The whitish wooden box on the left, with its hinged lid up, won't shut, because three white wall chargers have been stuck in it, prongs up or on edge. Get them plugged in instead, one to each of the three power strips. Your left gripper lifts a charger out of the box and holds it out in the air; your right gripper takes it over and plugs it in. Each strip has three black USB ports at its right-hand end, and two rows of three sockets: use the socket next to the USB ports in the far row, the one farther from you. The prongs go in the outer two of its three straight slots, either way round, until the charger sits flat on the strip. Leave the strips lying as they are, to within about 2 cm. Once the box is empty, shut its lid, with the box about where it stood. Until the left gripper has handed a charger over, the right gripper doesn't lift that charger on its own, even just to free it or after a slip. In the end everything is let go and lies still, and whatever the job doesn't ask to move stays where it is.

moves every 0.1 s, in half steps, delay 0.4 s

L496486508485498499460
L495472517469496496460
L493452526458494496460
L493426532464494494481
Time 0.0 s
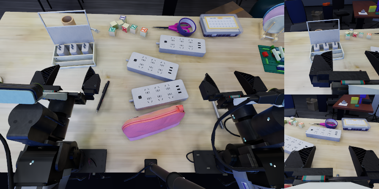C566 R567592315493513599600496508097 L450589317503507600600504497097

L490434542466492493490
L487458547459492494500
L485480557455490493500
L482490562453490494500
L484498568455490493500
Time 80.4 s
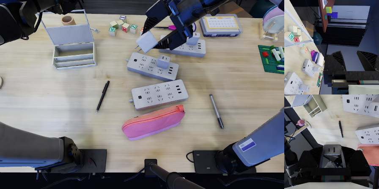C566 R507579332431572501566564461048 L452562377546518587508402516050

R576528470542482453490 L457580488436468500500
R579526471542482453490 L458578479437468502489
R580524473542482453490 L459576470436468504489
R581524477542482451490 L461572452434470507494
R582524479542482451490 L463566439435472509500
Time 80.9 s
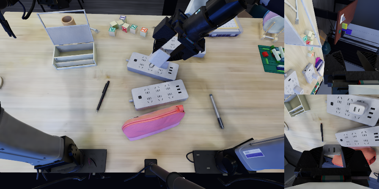C566 R516584323449585511584552484048 L443566382530544585502411545050

R582524481543482450490 L465566421434472511500
R584524480543484450490 L466564412434472511500
R572532487544486452490 L466564408433474514500
R560542495543486454490 L466562406433474514500
R535546513534494464490 L471560438445480512500
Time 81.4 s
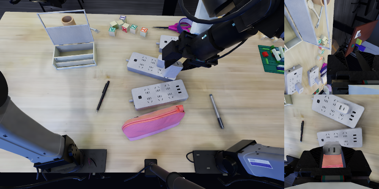C566 R526588316467591524595532508048 L436571379514568572497428569040

R516540526525500476490 L479556467456484508500
R505528537520506486490 L485552488465488504500
R502526535516508490490 L490546495473492501500
R508530527511510490490 L493538494477492502500
R509528520509512490490 L495532491479494501500
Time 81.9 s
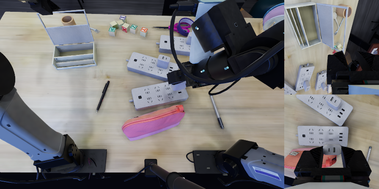C566 R533597309483591537596508525048 L430574370500586552492449585040

R513526517507512491490 L495530493481494501500
R513524517507512491490 L495532493481494501500
R514524516505512492490 L497536492481494501500
R516526513505512492490 L497534492481494501500
R519522512505514492490 L498534490483494500500
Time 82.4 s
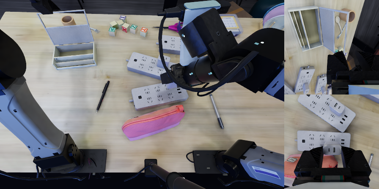C566 R529601313483590541596505528048 L429577373498589545491454589040

R521518510505514492490 L499532485483494500500
R524514508505514492490 L499532481483496500500
R526512507505514492490 L500530483485496501500
R528514507505514492490 L501530485485496501500
R527514505504512492490 L501532485485496501500
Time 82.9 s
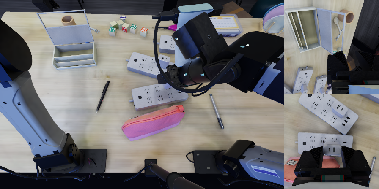C566 R527603314483589542596504529048 L428577375497590544491456589040

R523510504504510492490 L501530485487496500500
R515500507504508494490 L500522489489496500500
R511498507503506497490 L499512492494498500500
R505498502 L498508494
hold
